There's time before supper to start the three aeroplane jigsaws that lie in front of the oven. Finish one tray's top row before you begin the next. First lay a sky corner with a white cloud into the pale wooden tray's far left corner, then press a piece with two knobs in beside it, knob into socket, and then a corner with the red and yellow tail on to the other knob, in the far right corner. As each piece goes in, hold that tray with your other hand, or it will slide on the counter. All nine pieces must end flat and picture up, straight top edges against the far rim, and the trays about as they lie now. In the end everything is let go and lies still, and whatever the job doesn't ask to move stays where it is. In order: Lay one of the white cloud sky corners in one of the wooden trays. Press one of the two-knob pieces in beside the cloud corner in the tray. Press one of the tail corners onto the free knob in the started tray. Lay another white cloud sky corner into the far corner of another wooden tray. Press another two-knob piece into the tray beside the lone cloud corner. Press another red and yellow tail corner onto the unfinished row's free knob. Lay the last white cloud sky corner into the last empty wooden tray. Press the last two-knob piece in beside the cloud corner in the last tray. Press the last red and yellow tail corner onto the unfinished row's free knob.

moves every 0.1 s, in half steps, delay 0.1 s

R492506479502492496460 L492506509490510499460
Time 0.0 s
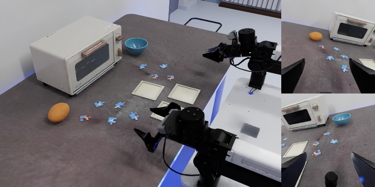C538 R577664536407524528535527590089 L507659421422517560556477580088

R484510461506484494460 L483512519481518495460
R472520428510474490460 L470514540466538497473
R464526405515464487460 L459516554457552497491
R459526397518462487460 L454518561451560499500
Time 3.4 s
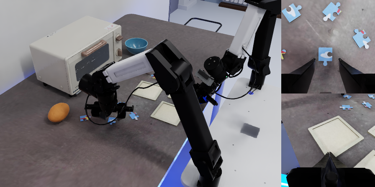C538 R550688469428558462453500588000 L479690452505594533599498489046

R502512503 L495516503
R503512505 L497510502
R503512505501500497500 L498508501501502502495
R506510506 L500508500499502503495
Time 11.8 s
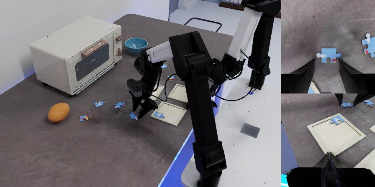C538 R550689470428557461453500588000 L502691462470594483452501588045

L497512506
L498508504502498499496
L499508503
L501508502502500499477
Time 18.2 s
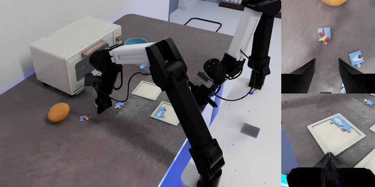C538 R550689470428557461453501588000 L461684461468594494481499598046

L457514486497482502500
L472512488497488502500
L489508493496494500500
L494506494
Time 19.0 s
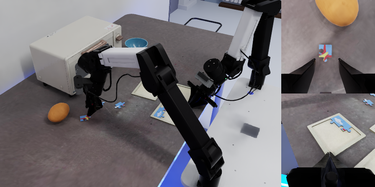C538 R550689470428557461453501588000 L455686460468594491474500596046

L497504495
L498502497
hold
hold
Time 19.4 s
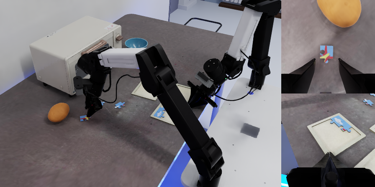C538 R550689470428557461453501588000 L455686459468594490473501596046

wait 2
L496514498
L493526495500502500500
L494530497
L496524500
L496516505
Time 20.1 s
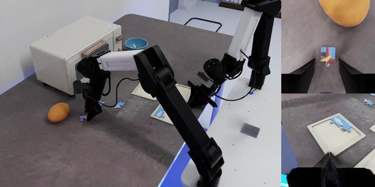C538 R550689470428557461453501588000 L454691458468594489472502596046

L499512505
L500508504503504501495
L502508503502504499495
L504508502
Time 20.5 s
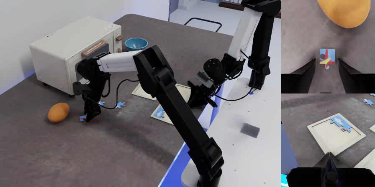C538 R550689470428557461453501588000 L453691458466594490473501596042

L504508502
L504508502
L504508502
L504506502
L504506502
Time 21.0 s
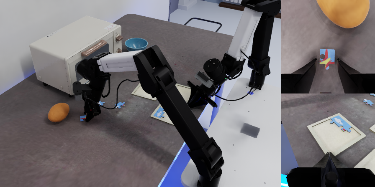C538 R550689470428557461453501588000 L453691459466594490474501596041

L504506502
L504506502
L504506502
L504506502
L504506502
L504506502
L504506502
L504504502501500497480
L504504502501500497480
L504500502501500497489
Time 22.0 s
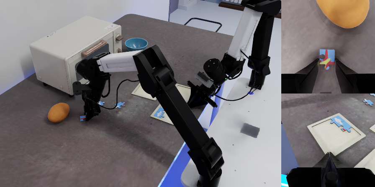C538 R550689470428557461453501588000 L453691458467594490474501597028

L504498502502500499493
L504484502502500499493
L504472502501500497493
L504456502
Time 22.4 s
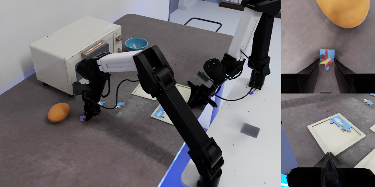C538 R550689470428557461453501588000 L454691459469595492474500597028

L498444497
L522446501499506503490
L545450506501512502490
L585460520503524498490
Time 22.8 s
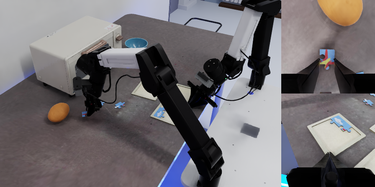C538 R550689470428557461453501588000 L459684459471595492478501597028

L614470529504534495490
L627476535507538496490
L624478534508538498490
L623480533509538495490
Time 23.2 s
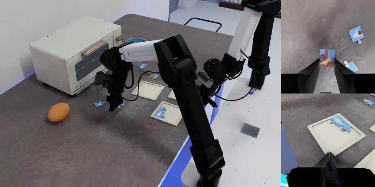C538 R550689470428557461453501588000 L484683464477597501501499600028

L623480533509538495490
L626482533509538495490
L626484533509538495490
L621488534509536495490
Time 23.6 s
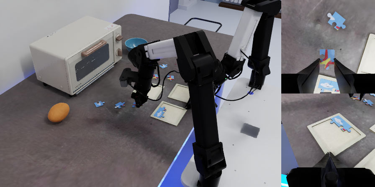C538 R550689470428557461453501588000 L511683469486599509526495596028

L616492532510534497490
L591502526508528498490
L571508523508522498490
L540506516507512500490
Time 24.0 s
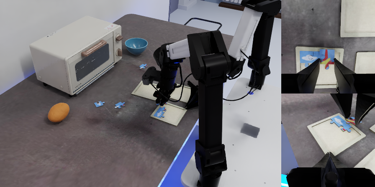C538 R550689470428557461453501588000 L531686473494599514544490589028

L520502514506508503490
L504496511500502500490
L498492508494500494490
L496488505495500496490
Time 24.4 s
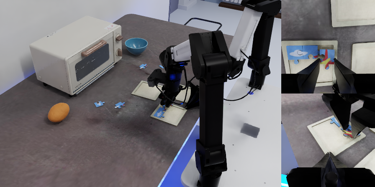C538 R550689470428557461453501588000 L534688475498599514547489588028

L496486500
L494486501
L493486504
L493488504
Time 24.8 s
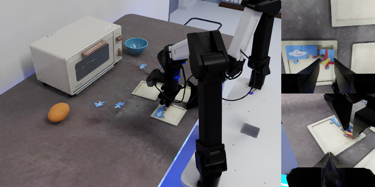C538 R550689470428557461453501588000 L534688475500599512547489588028

L494488501
L494490501
L494492501
L496496500
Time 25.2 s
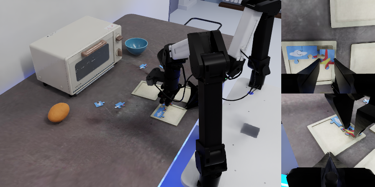C538 R550689470428557461453501588000 L534687475498599513547489588028

hold
hold
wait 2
R503506501502500499500 L500506500498500497490
R505510501502500496500 L499514498496502493490
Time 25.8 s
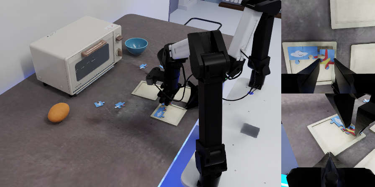C538 R550689470428557461453501588000 L533686475498599513547490588028

R508514502504498495500 L499518498495502491490
R509518504505498493500 L501514497493502492490
R509518504505498493500 L497508499497500495490
R509518504505500493500 L496504498497500495490
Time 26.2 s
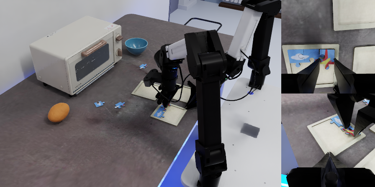C538 R550689470428557461453501588000 L532689475501600510547491588028

R511516503505498493500 L494504497499500498490
R509516504505498493500 L494504497
R509516504505498493500 L497504499505500509490
R509516504505498493500 L498506501508498514490
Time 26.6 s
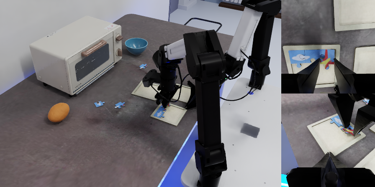C538 R550689470428558461453501588000 L532689474501599510548490587028

R511516503503498494500 L497506502507496517490
R511516503503498494500 L497506502507496517490
R507512500502498496500 L497502502504496511514
R504506500502498499500 L498500504501496506510
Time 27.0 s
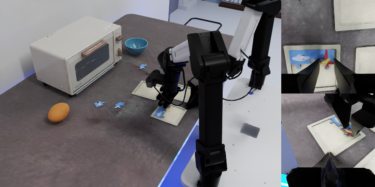C538 R550689470428558461453501588000 L532689474492599514548491587031

R502502499500500500500 L499490503502498503508
R499500498499500503500 L504480502505498504500
L505482501503498505508
L504492500502498503507
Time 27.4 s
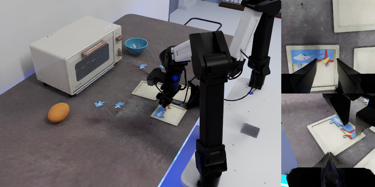C538 R550689470428557461453500588000 L532686475489598516547491588042

hold
hold
hold
hold
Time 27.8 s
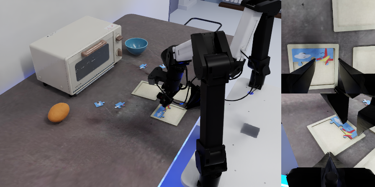C538 R550689470428557461453500588000 L532686474488598516547491588045

R498484501 L477494504499490505500
R496468505 L453486506499480510500
R484450523498496501500 L407488508497464518500
R465432536496494505500 L375496503494450522500
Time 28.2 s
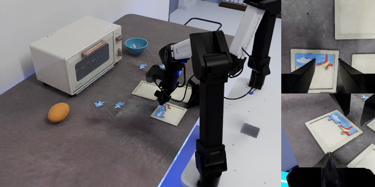C538 R552690475431564466455499589000 L524684476481597515537493593045

R434426561489488513500 L359500503493444525500
R421442587490484515500 L361502504493444525500
R418458598491482517500 L361502504492444526500
R419464588492478518500 L365504502491444524500
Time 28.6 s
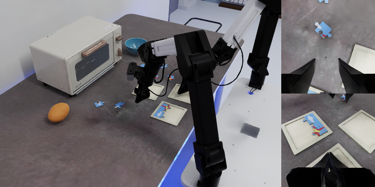C538 R542685495432564464455503589000 L496683479462592502502499600045

R429474569495480519500 L370506499492446523500
R441480553496482521500 L376508498492446523500
R453480527496486521500 L402510494492456518500
R460474511498488520500 L426514492492466514500
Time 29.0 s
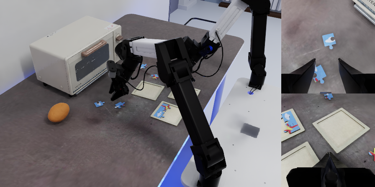C538 R535689508435564459451505587000 L471684481450585485470499595045

R464464498499488522500 L457514493492478507500
R469460495499490522500 L475514489493486504500
R472460491498492520500 L491510489496492500500
R472460491498494520500 L498506492
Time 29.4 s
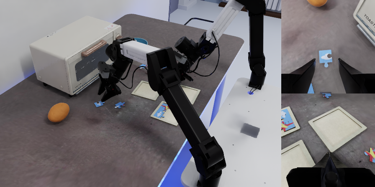C538 R534690509435563458449505586000 L465685481449583479460499592045

R472462491498494520500 L500506493
R472460491498492520500 L500508493
R477468492497494515500 L500508493
R488480495499496510500 L500508493
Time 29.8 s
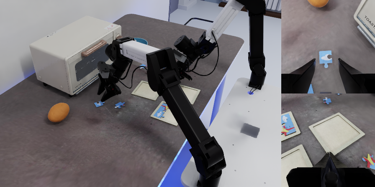C538 R531686508432559456447503585000 L465685481449583479460499591045

R495490499 L499508494
R497494499 L500506496
R497496499
hold
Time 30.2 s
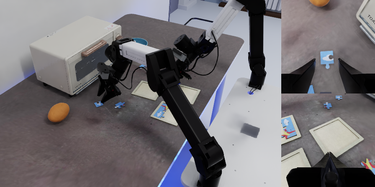C538 R530685508431557455446502584000 L465686480449583477459500591045

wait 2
R499510503 L500510500495496507500
R499520505 L500522500492492514500
R499526505 L502528503494496510500
R502524503 L502522503
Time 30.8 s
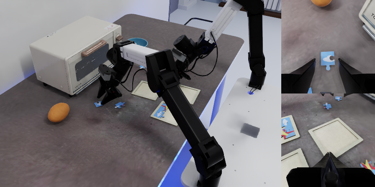C538 R529687509431556455446501584000 L465690480446579472457502590045

R504520502 L496512505
R505520501 L495506503
R508518502501502495500 L499506503503498501496
R511518503500502493500 L501506502
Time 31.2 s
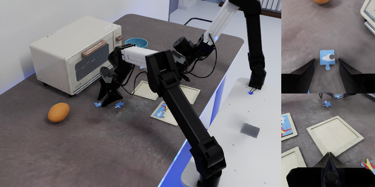C538 R529688509430556455446500584000 L465691480444578472456501590044

R511518503500502493500 L501506502
R509516504501502495500 L501504502
R508514502 L501504502
R506512503 L501504502
R506512503 L501504502
R506512503 L502504503
